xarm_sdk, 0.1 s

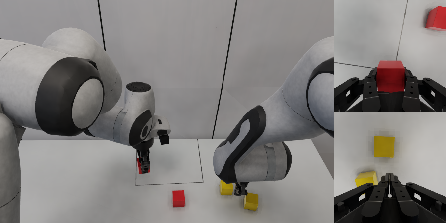R 386 -230 85, 0 1 -100, -98 22 0, 1. L 494 79 97, -1 0 -100, -98 -18 1, 37. Camera -151 36 882, 76 -4 -65, -4 -100 2
right.set_servo_cartesian([386.1, -230.4, 85.0, -179.9, 0.5, -102.4])
right.set_gripper_position(13)
left.set_servo_cartesian([493.9, 79.4, 96.7, 179.6, 0.0, -79.5])
left.set_gripper_position(374)

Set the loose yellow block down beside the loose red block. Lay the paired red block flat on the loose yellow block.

right.set_servo_cartesian([386.1, -230.4, 85.0, -180.0, 0.4, -102.5])
right.set_gripper_position(413)
left.set_servo_cartesian([494.1, 79.5, 96.9, 179.6, 0.0, -79.4])
left.set_gripper_position(4)
